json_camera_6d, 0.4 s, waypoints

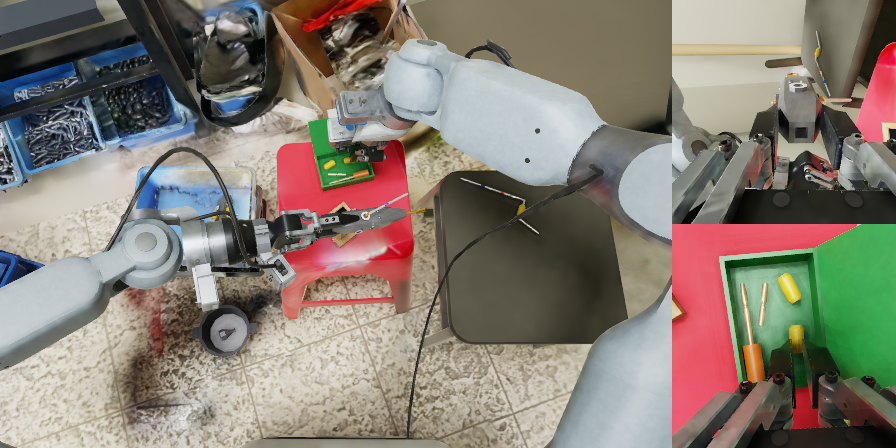R 31 -125 932, -27 22 94, -16 -97 18, 9. L 21 -2 756, 96 -15 26, -19 35 92, 29. Camera 1285, -1 -31 -95
{"right": {"position": [0.031, -0.125, 0.932], "rotation": [-0.951, 0.100, -0.292, -0.158, -0.970, 0.183], "gripper": 0.009}, "left": {"position": [0.021, -0.002, 0.756], "rotation": [0.226, 0.924, -0.309, -0.192, 0.354, 0.916], "gripper": 0.029}}

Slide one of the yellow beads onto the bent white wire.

{"right": {"position": [0.122, -0.126, 0.806], "rotation": [-0.800, 0.279, -0.532, -0.471, -0.840, 0.268], "gripper": 0.000}, "left": {"position": [0.021, -0.002, 0.756], "rotation": [0.227, 0.924, -0.308, -0.194, 0.353, 0.915], "gripper": 0.000}}
